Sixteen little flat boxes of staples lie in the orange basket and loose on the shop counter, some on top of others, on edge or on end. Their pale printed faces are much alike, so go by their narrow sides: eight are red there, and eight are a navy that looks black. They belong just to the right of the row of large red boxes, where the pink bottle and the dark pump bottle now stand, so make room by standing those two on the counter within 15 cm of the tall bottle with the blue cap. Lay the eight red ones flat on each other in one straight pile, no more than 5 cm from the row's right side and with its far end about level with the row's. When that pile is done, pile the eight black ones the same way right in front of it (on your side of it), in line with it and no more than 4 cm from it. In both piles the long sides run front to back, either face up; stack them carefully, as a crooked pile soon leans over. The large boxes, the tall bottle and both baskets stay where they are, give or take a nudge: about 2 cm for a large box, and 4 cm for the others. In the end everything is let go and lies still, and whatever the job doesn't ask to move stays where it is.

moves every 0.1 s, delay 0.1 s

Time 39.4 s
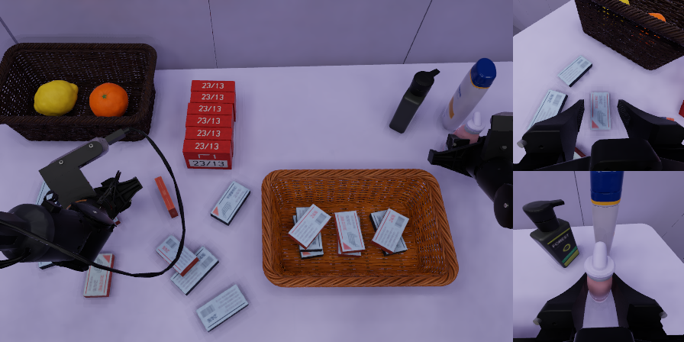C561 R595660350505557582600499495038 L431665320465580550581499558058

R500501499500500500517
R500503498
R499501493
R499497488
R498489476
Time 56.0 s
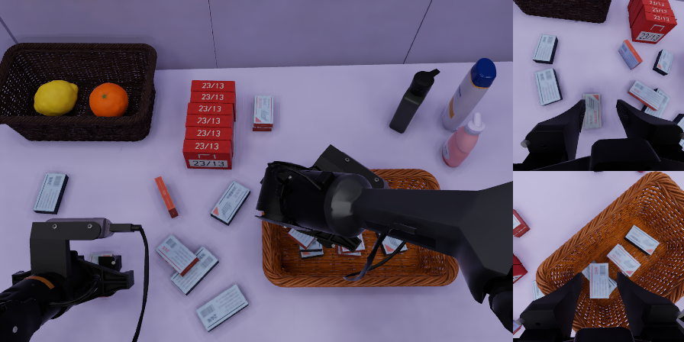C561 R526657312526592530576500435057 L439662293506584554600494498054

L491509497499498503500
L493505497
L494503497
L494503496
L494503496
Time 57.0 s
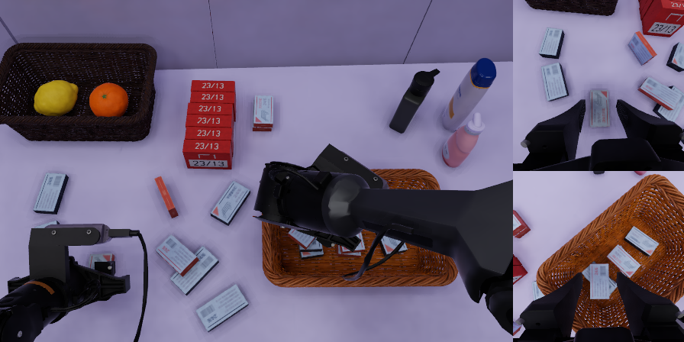C561 R526656312527591531576499435057 L436665292502585553600498500054

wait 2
R500504500
R500508500
R500515500
R499520500
R500519499500499501495
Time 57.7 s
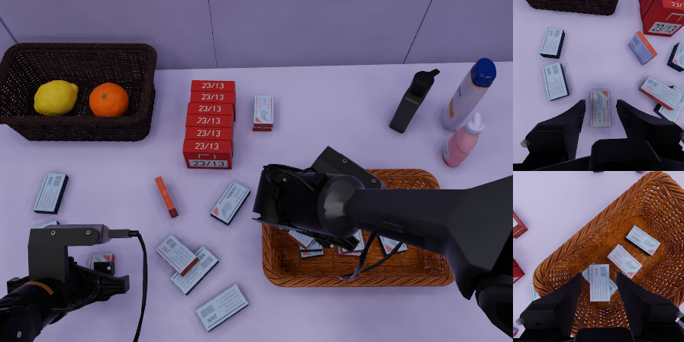C561 R526659312527591531576499435057 L436665292502585553600498500054

R501516498499499500495
R502510498499499500492
R502507498499500500495
R502505498500500501492
R502504498500500501494
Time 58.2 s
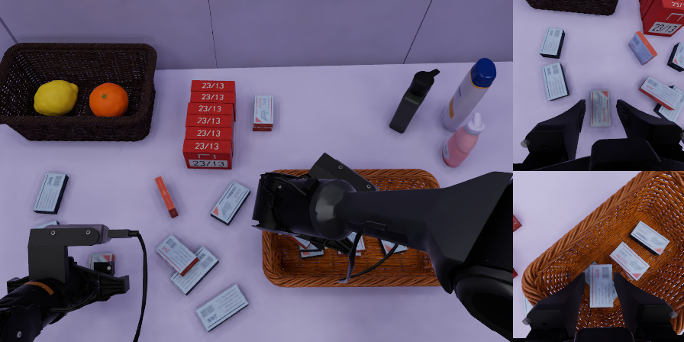C561 R525663312527591531576499435047 L436665292502585553600498500054

R502504498499500500487
R502503498499500500489
R502498499500500501494
R501492499501500503500
R500486499503500504500
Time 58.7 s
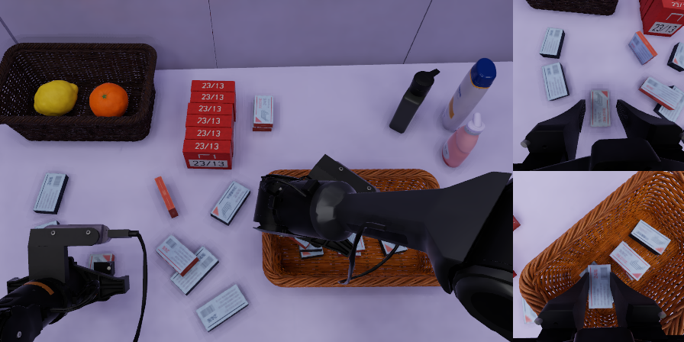C561 R526663312527591531576500435033 L436665292502585553600498500054

R499481500504499504500
R499484501503500504500
R499489502502500503500
R499494501
R499496501
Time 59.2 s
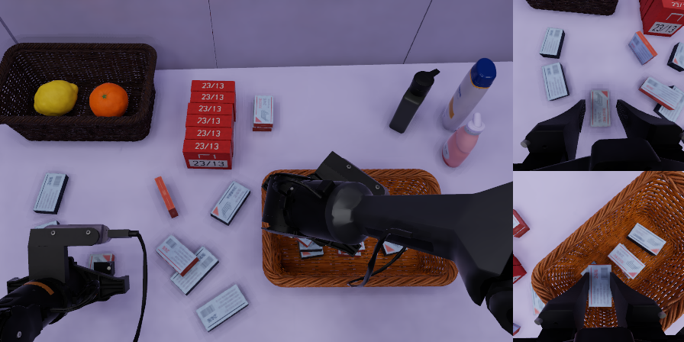C561 R526659312524591533576504435033 L436665292502585553600498500054

R499496501
R498495501
R499496501
R499498500
hold
hold
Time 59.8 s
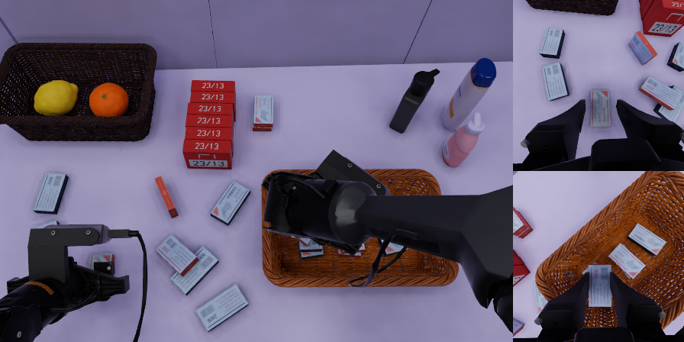C561 R526658312523591534576505435033 L436665292502585553600498500054

hold
R500495501500499501500 L500502500
R500490501501499502500 L500504500
R498477508502497503500 L500509500500500501500
R496467514503495504500 L501513500
R490463534502491503500 L501514501501499501500
R484462552502489501500 L502513501
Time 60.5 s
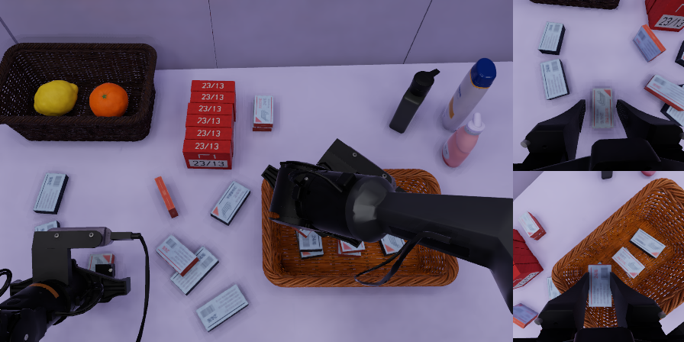C561 R524651315517591537578510438033 L435669292500585552600500501054

R480474567499484497500 L502510501500500501500
R479489573495480493500 L503507501
R479506572493476491500 L503504501500500500494
R479514570492474490500 L503502501500500500494
R480520565493475492500 L502500502501500499492
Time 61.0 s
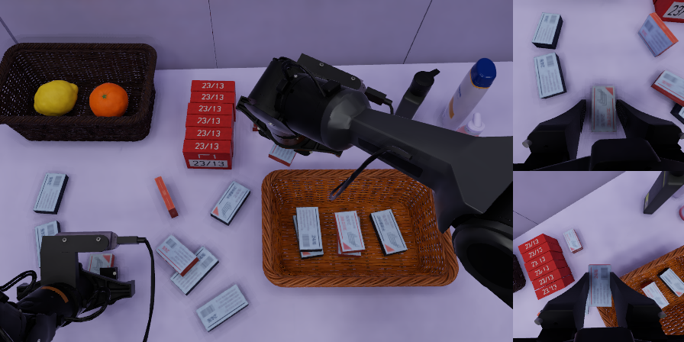C561 R515643343511591539591507459033 L435673292498585552600501502050

R481523562495475494500 L502500502501501500495
R483525555497478496500 L502499502501500500486
R485525550499481497500 L502499502500500500488
R487524540501486499500 L502497501501500499494
R490523533502489500500 L501495501
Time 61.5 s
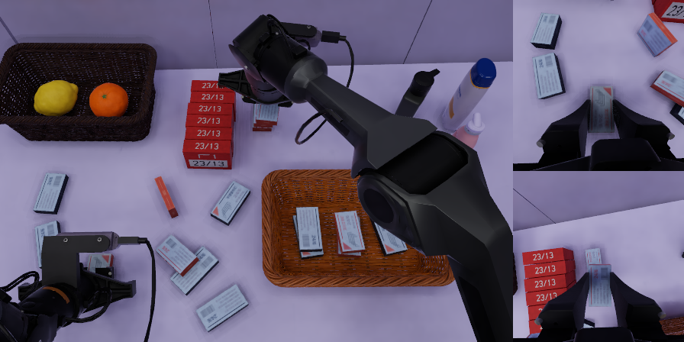C561 R507653368505592538599500487033 L436673292498585552600501502035

R493524522501492500500 L501489501503499497500
R495524516500494500500 L500485500504498495500
R497520508500497499500 L499486499503498496500
R499515504 L498489497502498497500
R499508502 L498494497
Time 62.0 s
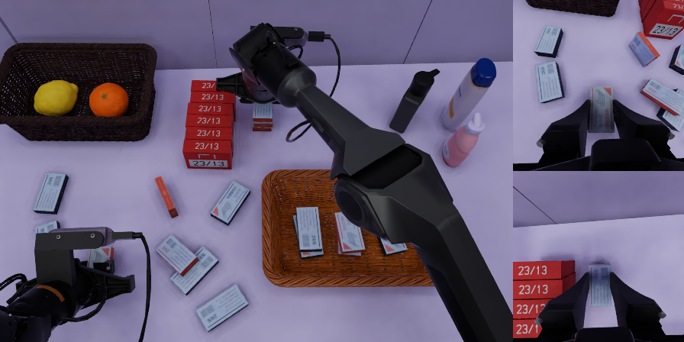C561 R505663375502592539600499496033 L437668294502582557600496502035

R499503503 L498498497
R499501503 L498500498
R500501504 L498500498
R500502504 L498500498
R499501503 L498500498
R499501503 L498500498
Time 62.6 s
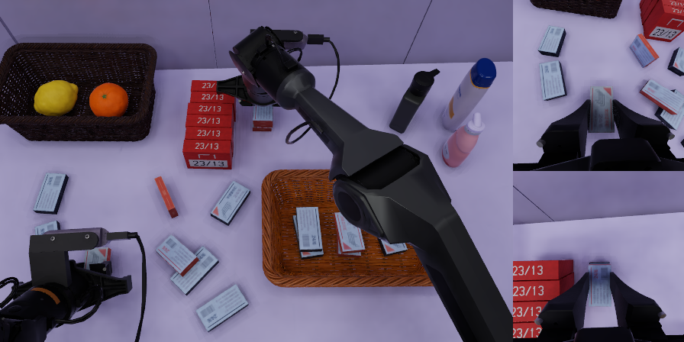C561 R505664375503592538600499496033 L437667293502582557600495504035

R499499503
R500499502
hold
hold
hold
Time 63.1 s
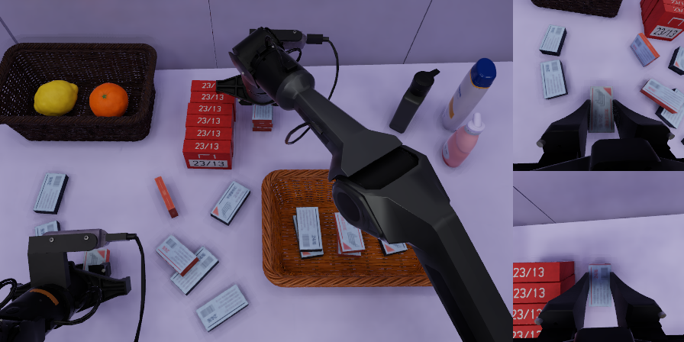C561 R504664375502592539600499496033 L436667292502582557600495504035

hold
hold
R500501499499500500521
R500502500500500500521
R500502500500500500511
R500502500
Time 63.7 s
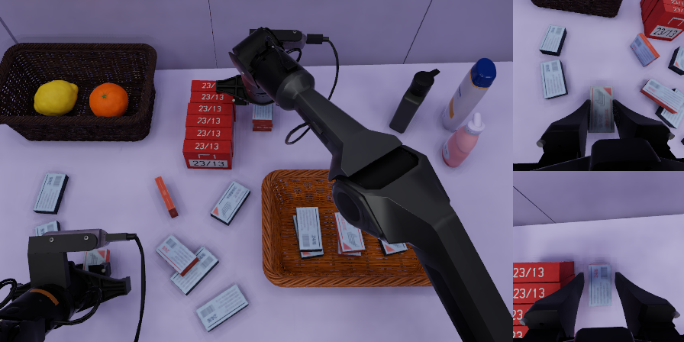C561 R504664375502592539600499496053 L436667292502582557600495504035

R500496499
R500491499
R502482496499498502500 L503499502499499497500
R503472493498497504500 L505497505498498495500
R507469485496494507500 L512492514497496490500
R509470479494492510500 L521487523496495485500
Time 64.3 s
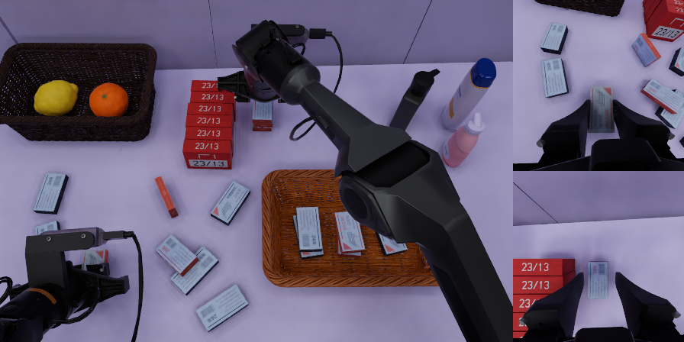C561 R506659374500592538600500499053 L436667292503583555600493506035

R512476471493491514500 L534480537494498485500
R513480467493491517500 L543475547492502486500
R513485464496492519500 L550472554490508493500
R513487463498494521500 L551472557490511498500
R514489463502498521500 L550476556491512504500
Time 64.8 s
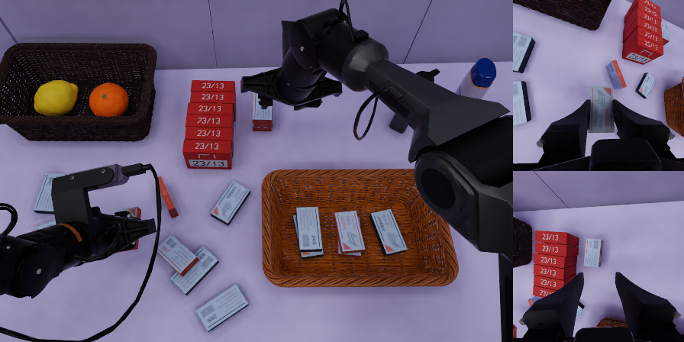C561 R513651361479594528598519509053 L451658310518586547597476507035

R514490464505501520500 L551479554492512506500
R515491464509505517500 L550481554494510508500
R517492464512507514500 L549483554497509510500
R520494460515509508500 L549485555500506510500
R523496457517510502500 L548486555503504511500
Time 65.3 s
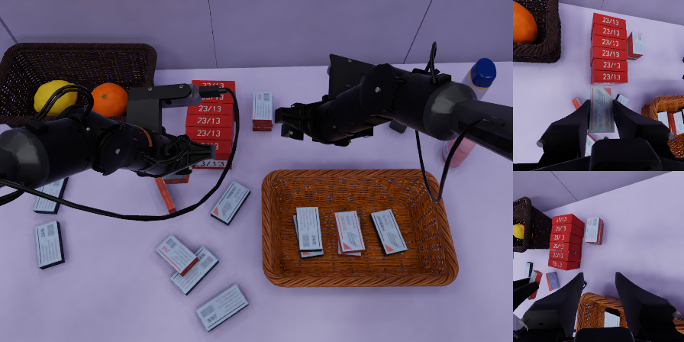C561 R520648344459584536591540509053 L472649334517591537599484494035

R529500450519510493500 L547489555505502510500
R532503443520509486500 L546491555507500508500
R535510440517504480500 L545496553508498506500
R537516441513501476500 L544500552509497504500
R530523455506499477505 L539506546509496502500
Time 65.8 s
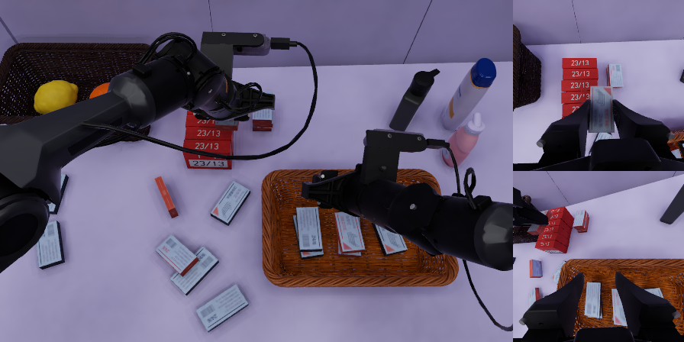C561 R533650320475577559597524509053 L492647357508590544600496491035

R523528468501498478505 L534512541509496501500
R512523484498499486500 L526520532507497501500
R507520492497500492500 L521525525505497502500
R503513496498501496500 L514527515503498502500
R502508497 L508526508501498502500
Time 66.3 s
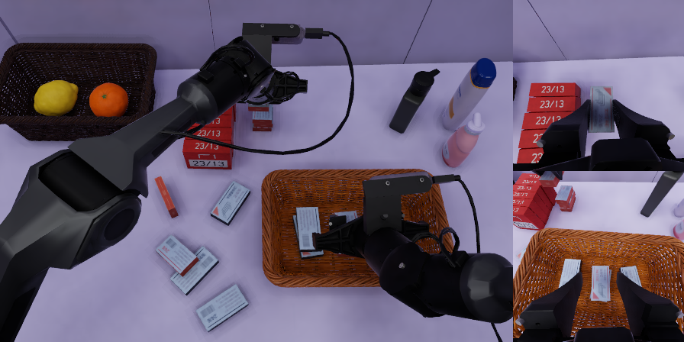C561 R540657310491579561599503512058 L503656371504586551600499494035

R501505498 L505519504
R502505498 L504511503
R502505497 L503502503
R501505497 L504497503
R501504498 L504497503
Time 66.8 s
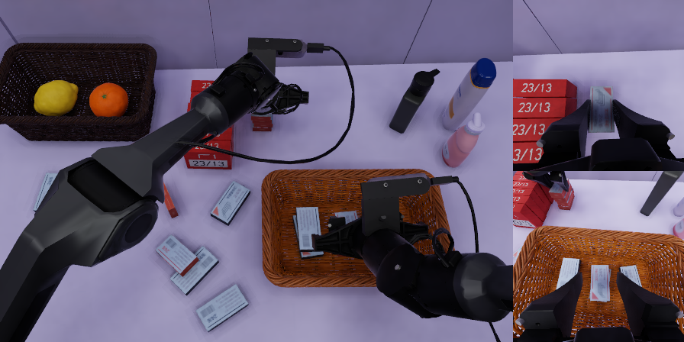C561 R540658310492579561599501512058 L504663372501586550600501496035

R501502499 L504497503
L504497503
L504497503
L504498502
L503498502
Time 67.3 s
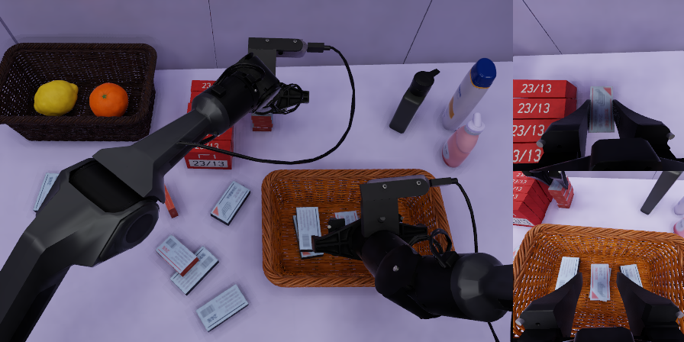C561 R540659310492579561599501511058 L504663372501586551600501496035

L502498501
L502498501
hold
hold
hold
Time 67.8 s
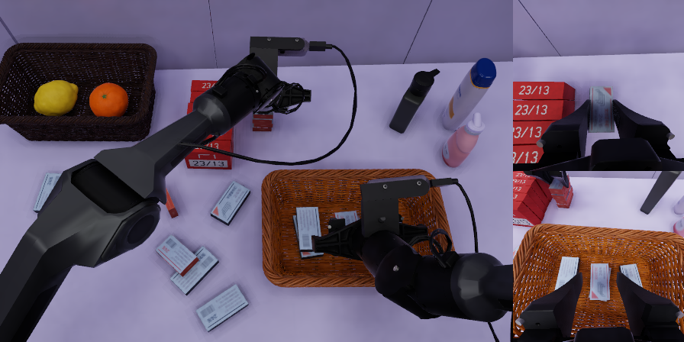C561 R540659310492579561599501511058 L505663373502585552600500496035

hold
hold
R500503500 L499501500500500500519
R500507499 L500502500500500500519
R500514500499500499500 L500503500500500500511
R499519501 L500503499
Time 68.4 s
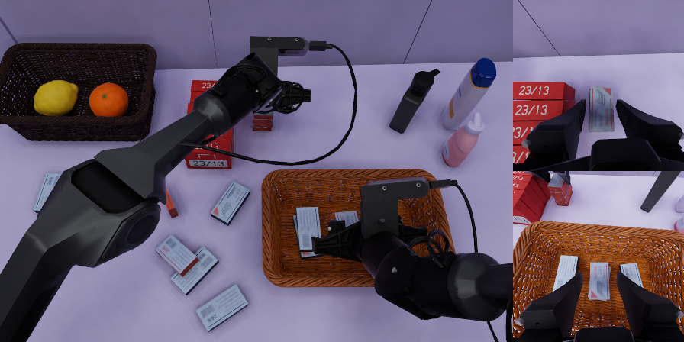C561 R540661309493580560599501511058 L505662373502585552600500496053

R498517501499500499495 L500497499
R498512501499500500495 L499492499
R498506502500500500492 L496478497499502500500
R498502503501500500494 L492463495499504500500
R498500503501500500492 L476454486496509501500
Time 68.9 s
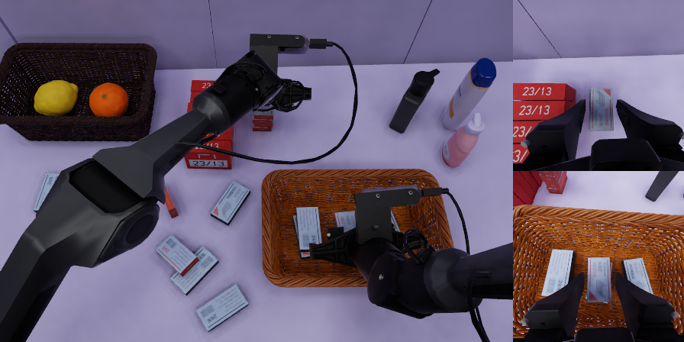C561 R540667309495581558600500510050 L505659373502585553600500495053

R498499503501500500495 L461454477493511502500
R497498503501499500487 L443466468490514503500
R498499503501499500489 L434475463489517502500
R498496503502500501494 L430485459490518500500
R497494503 L429491457491519498500
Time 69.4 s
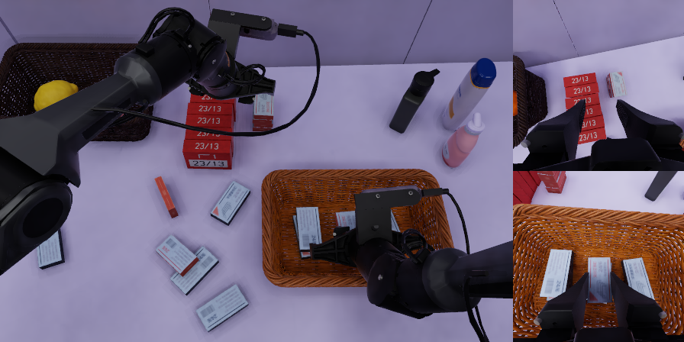C561 R541667309495581558600499510034 L487643361509590542597502476053

R497488503503500503500 L429495456495517496500
R497482503505499505500 L429498455498515495500
R498482502505499505500 L429501456502511495500
R500486500504499504500 L430502456504508495500
R500491499502500502500 L430504457506503496500
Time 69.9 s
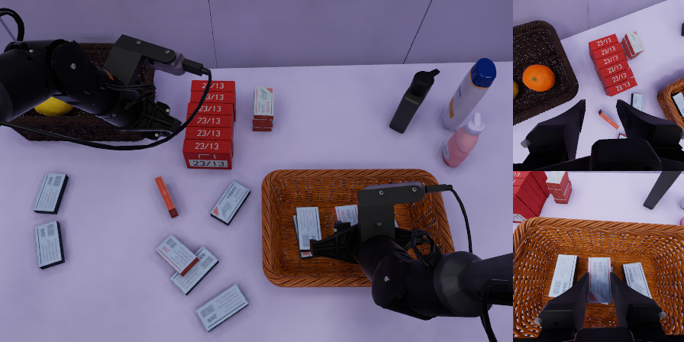C561 R540663310492579561599502511033 L457641342521592533590495457053

R500494500 L429505457508499497500
R501496499 L431505458508494499500
R501496500 L432506459508490501500
R500496500 L442505465507488502500
R500496500 L452505470505488502500
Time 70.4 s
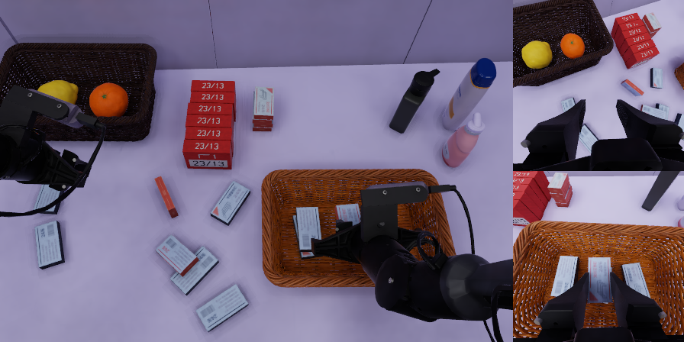C561 R540662310491578562599503510033 L428642325521588543592498461053

R500498499 L467503479503490501500
L478503485502493500500
L489503491501495499500
L495503494
L499502495
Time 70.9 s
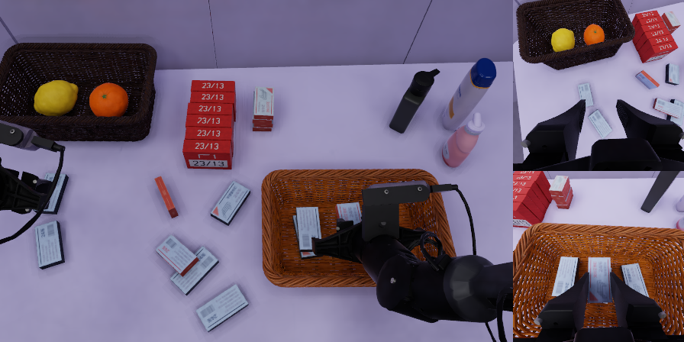C561 R540661310491578562599503510033 L416642319514586549595501470053

L500502496
L500502496
L500503496
L500502497
L500501498
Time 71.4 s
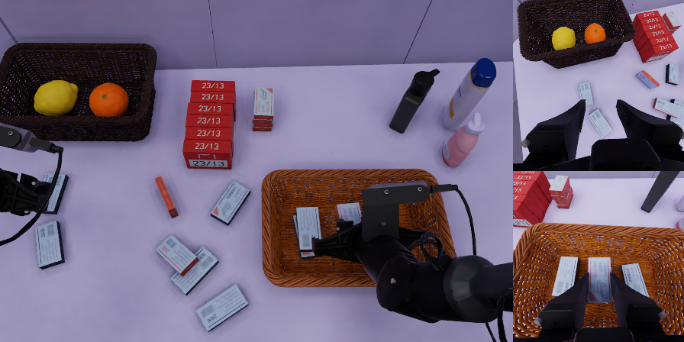C561 R540661310491578562599503510033 L416643318514586549596500471053

hold
hold
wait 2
R500496501501501502500
R500491501501501504500
R497479506503502511500
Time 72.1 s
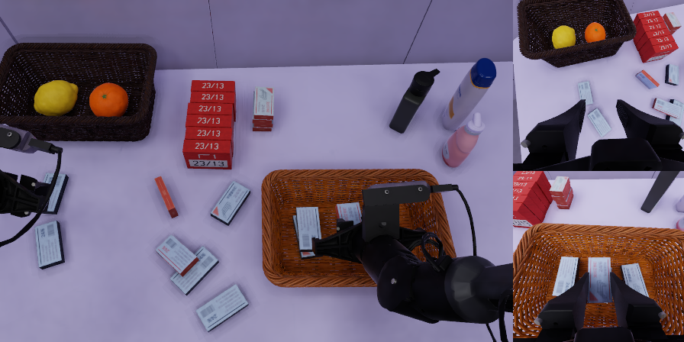C561 R540660310490577563599504510033 L416643318514586549596500472053

R493469511504502517500
R485462526503502522500
R478459537501502524500
R468465553495499519500
R464472562491497513500
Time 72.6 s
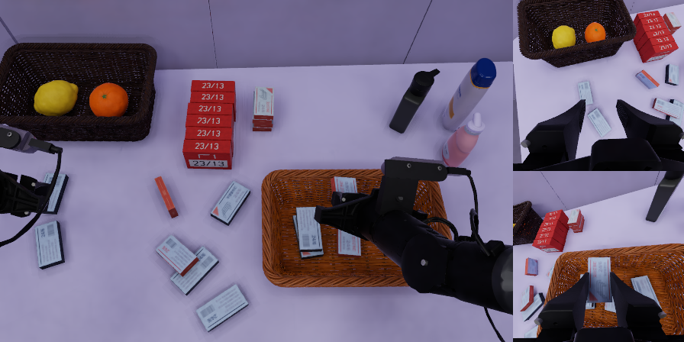C561 R535648318474571566595530506033 L416643318514586549596500472053

R464485563487494505500
R467497560485492500500
R470506555486493493500
R472509552489495487500
R476513552493500482500
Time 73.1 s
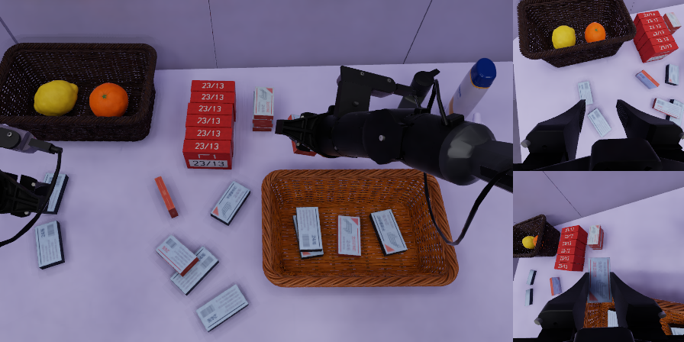C561 R519642343464578551593537508033 L416643318514586549596500472053

R477514552498503478500
R478516550503506478500
R481516548506508479500
R484517543508509483500
R487517539509509486500
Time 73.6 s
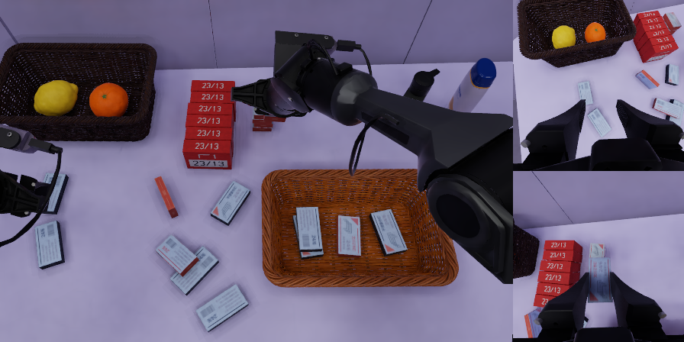C561 R508649363488585551599512503033 L416643318514586549596500472053

R493519528508508490500
R497520520506506492500
R500516512503503495500
R501511508502502497500
R502504505
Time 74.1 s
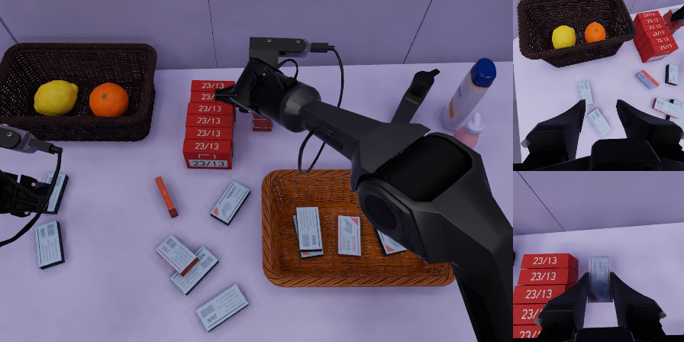C561 R505658371502582557600500496033 L416643318514586549596500472053

R502500505
R502500504
R501500504
R501500504
R501500504
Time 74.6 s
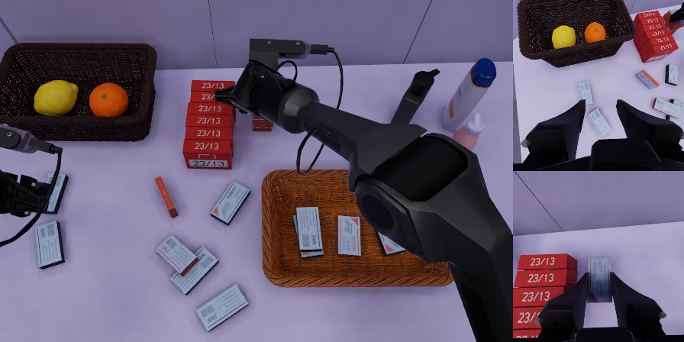C561 R505659372503582558600500495033 L416643318514586549596500472053

R502500503
R502500502
hold
hold
hold
